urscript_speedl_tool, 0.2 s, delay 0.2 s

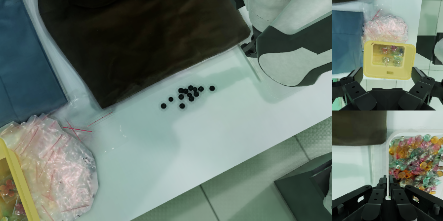R 215 797 323, 19 98 -7, 88 -14 46, 3. L -302 541 47, 1 100 -1, 49 -1 -87, 85. Camera 854, 0 97 24, 100 0 0

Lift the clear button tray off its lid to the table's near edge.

speedl(in_tool([-0.022, -0.111, -0.040, 0.09, -0.10, 0.69]), a=5) # right
rq_move(255) # right
speedl(in_tool([0.000, 0.000, 0.000, 0.00, 0.00, 0.00]), a=5) # left
rq_move(0) # left
